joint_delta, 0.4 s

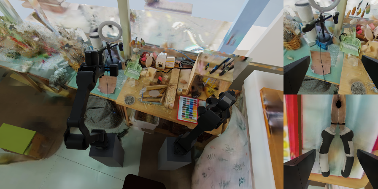R joints -44 101 60 -50 0 -43, 212 -434 102, 0 1 -100, -2 -100 -1, 69. L joints -1 70 75 -43 0 0, 358 225 376, 79 -2 -62, -2 -100 0, 86. Camera -196 -16 1039, 50 3 -86, 6 -100 0

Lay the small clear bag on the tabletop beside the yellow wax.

R496483526457498495501
